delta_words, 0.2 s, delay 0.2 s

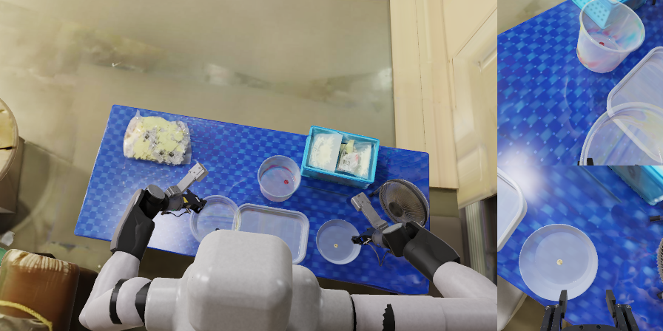R 381 1378 213, -10 98 19, 90 0 45, 50. L -154 1402 330, 49 85 20, 60 -16 -78, 3. Camera 1548, 0 95 31, 100 0 0

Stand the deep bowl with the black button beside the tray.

R right 0 tipaway 0 L left 61 down 64 away 14 cw 1 tipleft 1 close 3
